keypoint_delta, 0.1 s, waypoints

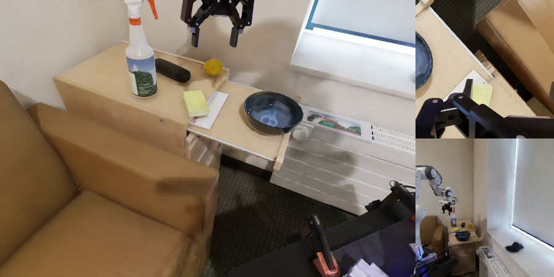R 27 216 506, -6 99 -15, -92 -11 -39, 90. Camera 476, 4 70 72, 100 -6 0

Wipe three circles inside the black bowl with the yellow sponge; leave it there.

R489520538503499503501501505
